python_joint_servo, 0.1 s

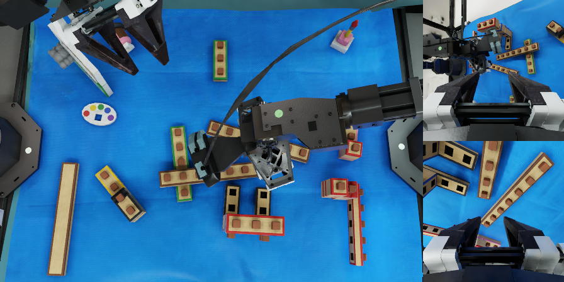R joints 4 14 7 -1 77 -14, -22 -94 100, 3 -15 -99, 95 33 -2, 40. L joints 32 -5 0 131 -90 -48, 51 100 327, -60 -46 -65, 0 82 -58, 51. Camera -163 15 770, 23 -1 -97, 0 -100 1
right.servo_j([0.074, 0.240, 0.125, -0.025, 1.350, -0.252])
right.gripper.move(0.040)
left.servo_j([0.566, -0.088, 0.007, 2.286, -1.566, -0.841])
left.gripper.move(0.051)

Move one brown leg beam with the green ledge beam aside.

right.servo_j([0.089, 0.336, -0.021, -0.036, 1.405, -0.089])
left.servo_j([0.569, -0.080, 0.005, 2.284, -1.564, -0.844])
left.gripper.move(0.052)
